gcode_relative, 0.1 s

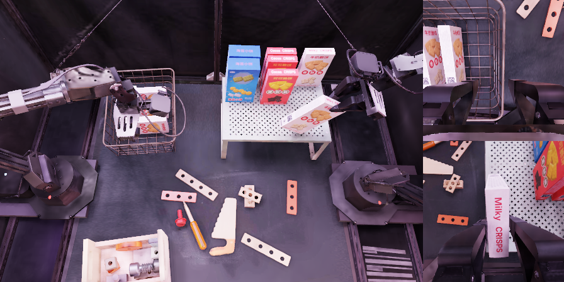R 136 -291 313, 0 67 -74, 100 2 2, 20. L 121 227 185, 1 -7 -100, -100 -8 0, 39. Camera -293 8 957, 44 0 -90, 2 -100 1

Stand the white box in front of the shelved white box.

T1 G91 G1 X0.0 Y0.0 Z0.0 A0.0 B0.0 C0.0 S0.0
T2 G91 G1 X0.1 Y2.8 Z-0.8 A0.3 B0.0 C0.1 S39.7
